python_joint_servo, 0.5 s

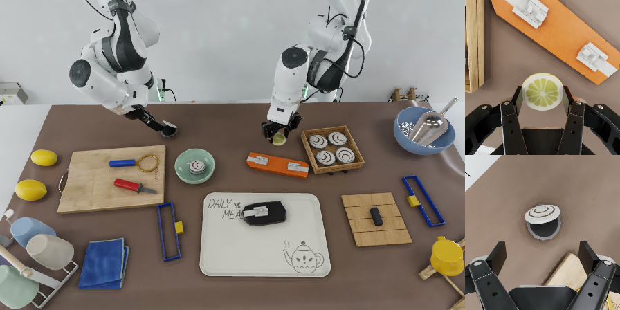R joints 22 -20 -16 -149 19 114 -133, 322 -290 96, -32 34 -89, 75 67 -1, 85. L joints -49 -7 10 -140 2 133 -56, 381 147 66, -2 1 -100, 33 -94 -1, 57. Camera 1044 -44 891, -58 3 -81, 3 100 1
right.servo_j([0.376, -0.345, -0.287, -2.603, 0.331, 1.985, -2.327])
right.gripper.move(0.085)
left.servo_j([-0.851, -0.130, 0.168, -2.449, 0.036, 2.317, -0.985])
left.gripper.move(0.057)

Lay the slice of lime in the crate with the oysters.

right.servo_j([0.424, -0.413, -0.212, -2.657, 0.301, 2.010, -2.315])
right.gripper.move(0.084)
left.servo_j([-0.782, -0.260, 0.261, -2.551, 0.101, 2.315, -0.772])
left.gripper.move(0.017)
